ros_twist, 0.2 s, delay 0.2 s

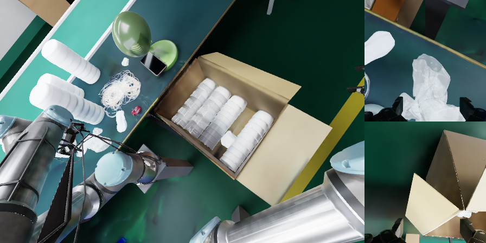R 788 -191 -3, -15 73 -67, -98 -20 1, 87. L -77 565 102, 0 0 -100, -91 -40 0, 88. Camera 263 -49 698, 3 40 -92, 60 -74 -31

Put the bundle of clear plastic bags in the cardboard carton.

right_twist: {linear: {x: 0.000, y: 0.000, z: 0.000}, angular: {x: 0.00, y: 0.00, z: 0.00}}
right_gripper: {position: 0.087}
left_twist: {linear: {x: 0.002, y: -0.001, z: -0.053}, angular: {x: 0.00, y: 0.00, z: 0.00}}
left_gripper: {position: 0.088}
